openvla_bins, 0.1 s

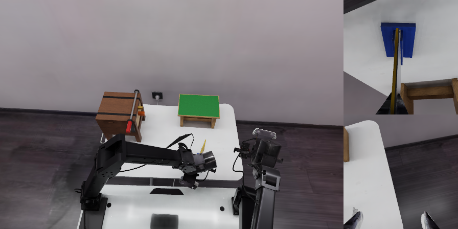R 337 137 844, 23 -20 95, 96 23 -18, 56. L 114 206 924, 24 12 96, -91 -31 27, 4. Camera 1007, -2 -57 -82

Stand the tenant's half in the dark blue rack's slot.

128 128 128 128 128 128 161 129 129 129 128 128 129 0
